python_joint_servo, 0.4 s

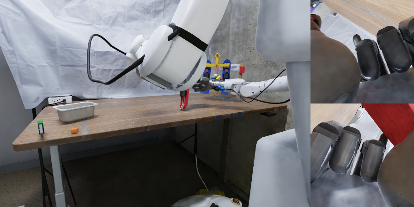R joints -59 -26 -13 -84 14 25 27, 493 -45 162, -14 97 -18, -97 -10 20, 50, tips -75 -136 221, -74 -198 222, -31 -144 124, -10 -148 122, 4 -150 111. L joints 73 27 -2 -129 5 22 -27, 481 129 207, 12 -89 -44, 90 29 -34, 55, tips -58 130 229, -56 196 230, -23 143 133, -3 147 129, 11 154 117. Camera -321 512 228, 90 -39 -20, -40 -92 0
right.servo_j([-1.029, -0.451, -0.233, -1.463, 0.249, 0.443, 0.480])
right.gripper.move(0.050)
right.move_thumb(-0.075, -0.136, 0.221)
right.move_index(-0.074, -0.198, 0.222)
right.move_middle(-0.031, -0.144, 0.124)
right.move_ring(-0.010, -0.148, 0.122)
right.move_little(0.004, -0.150, 0.111)
left.servo_j([1.266, 0.476, -0.037, -2.249, 0.095, 0.390, -0.472])
left.gripper.move(0.055)
left.move_thumb(-0.058, 0.130, 0.229)
left.move_index(-0.056, 0.196, 0.230)
left.move_middle(-0.023, 0.143, 0.133)
left.move_ring(-0.003, 0.147, 0.129)
left.move_little(0.011, 0.154, 0.117)

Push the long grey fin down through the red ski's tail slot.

right.servo_j([-0.996, -0.515, -0.228, -1.505, 0.222, 0.452, 0.535])
right.gripper.move(0.004)
left.servo_j([1.375, 0.505, -0.155, -2.366, 0.124, 0.501, -0.487])
left.gripper.move(0.051)
left.move_thumb(-0.057, 0.131, 0.228)
